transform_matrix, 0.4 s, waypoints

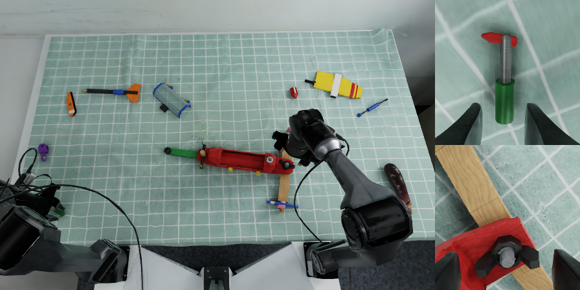R 283 -230 101, -2 -8 -100, -61 -79 8, 59. L 139 481 29, -4 -14 -99, 90 -43 2, 27. Camera 6 0 928, 36 -1 -93, -2 -100 0
right matrix: 0.791 -0.612 -0.016 0.283 -0.611 -0.787 -0.083 -0.230 0.038 0.075 -0.996 0.101; gripper: 0.059
left matrix: 0.428 0.903 -0.039 0.139 0.893 -0.429 -0.140 0.481 -0.143 0.025 -0.989 0.029; gripper: 0.027

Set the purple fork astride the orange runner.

right matrix: 0.791 -0.612 -0.017 0.283 -0.611 -0.787 -0.083 -0.230 0.038 0.076 -0.996 0.101
left matrix: 0.441 0.897 -0.040 0.138 0.886 -0.442 -0.138 0.479 -0.142 0.026 -0.990 0.014; gripper: 0.026
